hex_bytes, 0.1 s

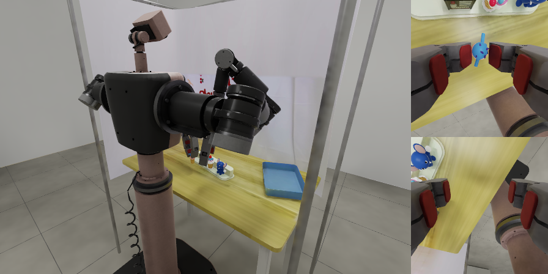R 7 391 808, -16 99 5, -29 0 -96, 105. L -73 482 1006, 14 97 -21, 49 -25 -84, 24. Camera 572, 0 34 94, 100 0 0

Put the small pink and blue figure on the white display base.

8008008008008008000018B078D7CB80887F5F7C5F
